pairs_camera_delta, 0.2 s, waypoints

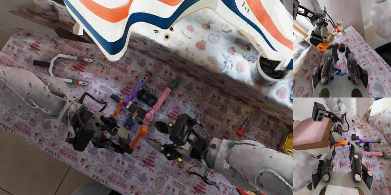R 18 94 838, -90 -26 35, 41 -79 46, 46. L -62 132 869, 84 54 -4, -50 81 31, 19. Camera 1030, 0 -23 -97

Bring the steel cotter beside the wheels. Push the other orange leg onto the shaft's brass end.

R: position x=-7 y=-1 z=+1 rotation rx=+0.0 ry=+0.1 rz=+0.0 grip=+1 | L: position x=+0 y=+0 z=+0 rotation rx=+0.0 ry=-0.1 rz=+0.0 grip=-19
